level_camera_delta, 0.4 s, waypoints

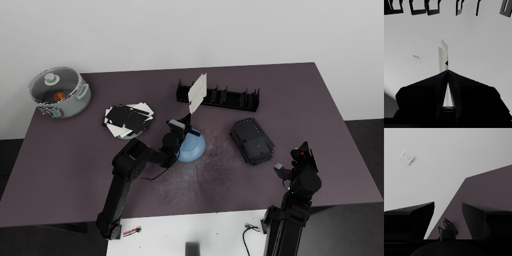R 418 712 337, 44 6 90, 56 76 -32, 44. L -14 847 575, 42 -14 90, -91 -1 42, 0. Camera 986, 0 86 51, 100 1 0

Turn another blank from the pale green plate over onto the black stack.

R500500500500500500501 L564491493531520543499
